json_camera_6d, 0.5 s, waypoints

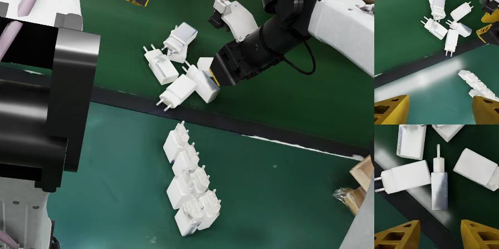R 71 -97 857, -47 27 84, 72 -42 54, 36. L -94 -179 639, 15 29 95, 91 33 -25, 55. Camera 704, 27 -55 -79
{"right": {"position": [0.071, -0.097, 0.857], "rotation": [-0.500, -0.866, -0.009, 0.724, -0.424, 0.544], "gripper": 0.036}, "left": {"position": [-0.094, -0.179, 0.639], "rotation": [0.383, -0.899, 0.214, 0.911, 0.330, -0.245], "gripper": 0.055}}

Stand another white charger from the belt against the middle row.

{"right": {"position": [0.070, -0.099, 0.862], "rotation": [-0.508, -0.862, -0.011, 0.724, -0.433, 0.538], "gripper": 0.036}, "left": {"position": [-0.110, -0.179, 0.624], "rotation": [0.349, -0.914, 0.204, 0.935, 0.325, -0.145], "gripper": 0.056}}
